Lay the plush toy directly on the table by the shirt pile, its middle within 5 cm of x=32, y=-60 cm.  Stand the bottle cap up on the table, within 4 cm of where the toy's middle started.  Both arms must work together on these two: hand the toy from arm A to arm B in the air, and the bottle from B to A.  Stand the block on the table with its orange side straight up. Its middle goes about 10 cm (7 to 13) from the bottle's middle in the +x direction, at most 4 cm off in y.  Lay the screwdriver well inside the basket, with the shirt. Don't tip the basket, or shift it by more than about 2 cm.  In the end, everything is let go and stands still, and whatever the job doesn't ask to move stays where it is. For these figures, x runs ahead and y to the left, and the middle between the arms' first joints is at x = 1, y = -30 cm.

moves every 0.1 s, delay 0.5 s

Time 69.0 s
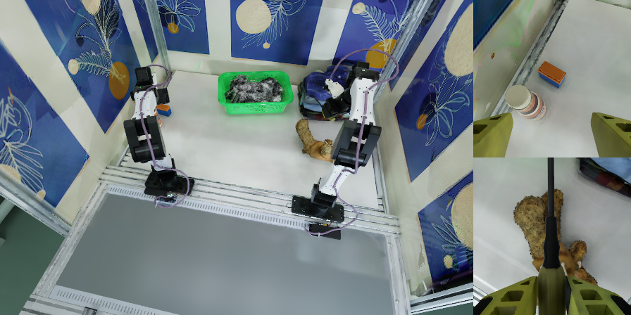C553 R586681448481592534592505538021 L410690478486567573598500519064

R461511598521520492490
R467512597524524492490
R472512595525527492490
R482507579524525494490
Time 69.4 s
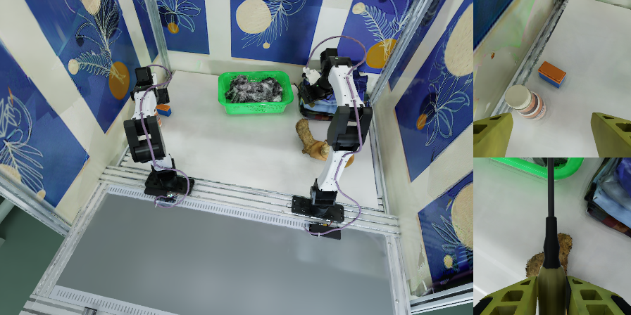C553 R570684469486592537592499539021 L410690478486567573598500519064

R490500565522522495490
R498493545519517497490
R501487535517512499490
R500488528514509500490
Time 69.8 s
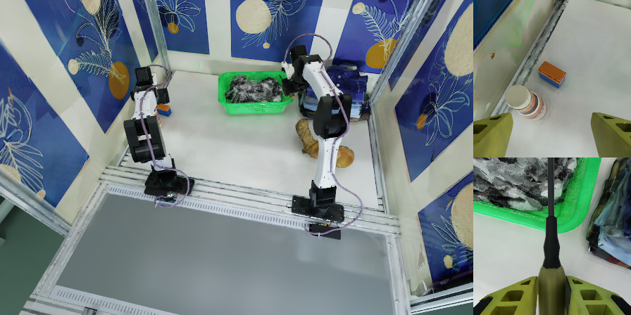C553 R556692491499589547596487526021 L410690478486567573598500519064

R498490525512506500490
R497491524512506500490
R497493523511505500490
R496495521510504500490
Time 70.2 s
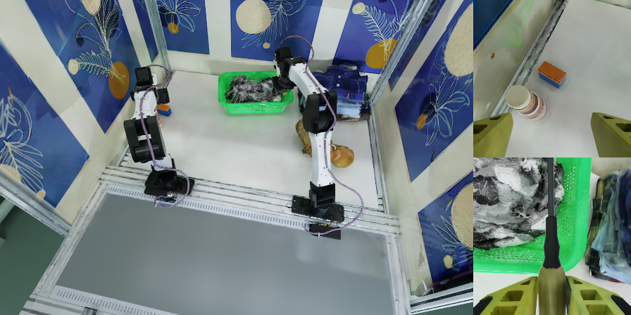C553 R554695502510584553597480512021 L410690478486567573598500519064

R496495517508502500490
R497493513507501501490
R498492509505501501490
R499493505503500501490
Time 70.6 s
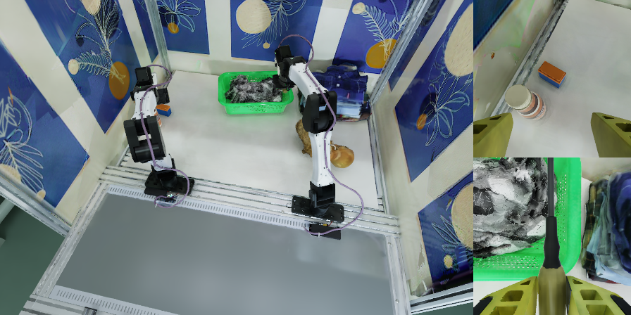C553 R554694504513582556598479508021 L410690478486567573598500519064

R499497502
hold
R500503498
R500503498
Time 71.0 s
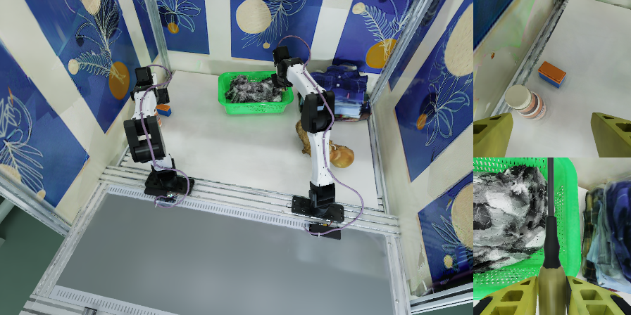C553 R553694507514578561598479505021 L410690478486567573598500519064

R500503498
R500503498
R500503498
R500503498
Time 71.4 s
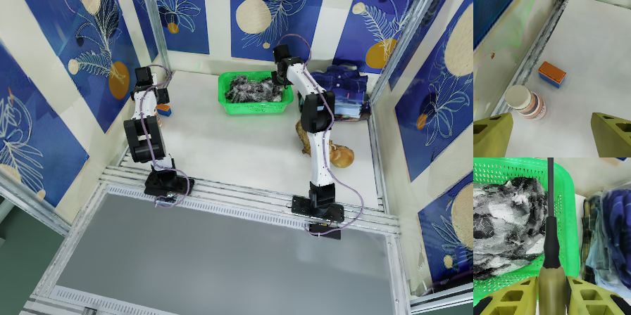C553 R553692508514577562598479504021 L410690478486567573598500519064

R500503498
R500503498
R499506502
R499510506500500500490
R497518517501500500490
R496522527503500500490
R495523536506500500490
R495522540507499500490
R498511533507499499490
R499509532508500499490
R499509529508500500490
R501506524507500500490
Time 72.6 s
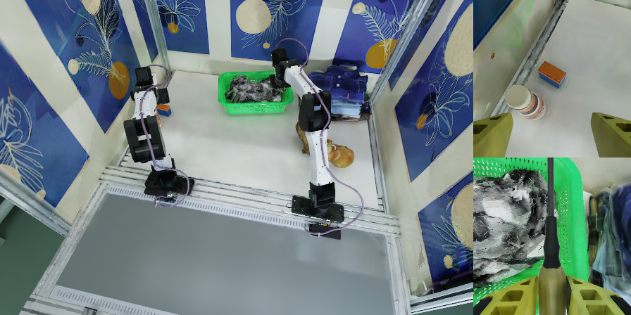C553 R552702513514578560598479504021 L410690478486567573598500519064

R502510518506500499490
R503510513505500499490
R503509512505501499490
R504514508504501499490
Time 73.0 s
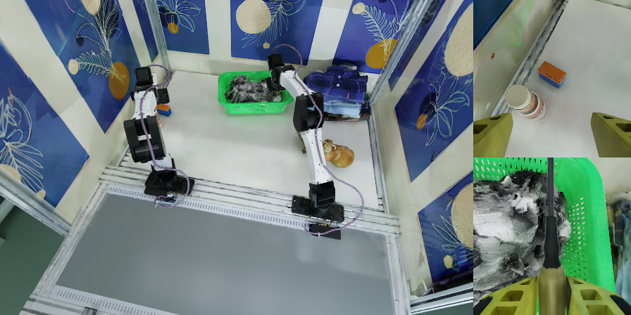C553 R549710522514577563598479505021 L410690478486567573598500519064

R505518505
R506519503
R506511504
R505507506503501499490
